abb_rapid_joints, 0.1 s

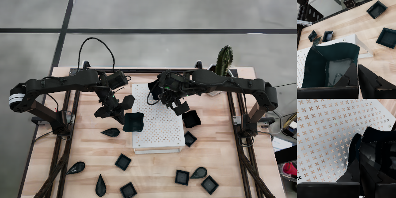R joints -8 101 98 -61 12 -45, 97 -45 237, 27 41 -87, 76 46 45, 1. L joints 18 83 69 -59 44 107, -26 136 224, -60 -44 -67, -5 86 -51, 0. Camera -305 24 1040, 43 0 -90, 1 -100 0
T_ROB_R: MoveAbsJ [-8.3,100.7,98.2,-60.6,11.6,-45.0], vmax, fine, tool0;
T_ROB_R: g_MoveTo 0.6;
T_ROB_L: MoveAbsJ [18.0,82.9,69.2,-58.9,44.1,107.1], vmax, fine, tool0;
T_ROB_L: g_MoveTo 0.3;

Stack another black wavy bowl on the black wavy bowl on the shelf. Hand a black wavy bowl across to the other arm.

T_ROB_R: MoveAbsJ [-8.5,103.4,99.9,-62.2,13.7,-39.9], vmax, fine, tool0;
T_ROB_R: g_MoveTo 0.0;
T_ROB_L: MoveAbsJ [18.5,82.4,69.2,-55.7,42.8,101.0], vmax, fine, tool0;
T_ROB_L: g_MoveTo 0.0;
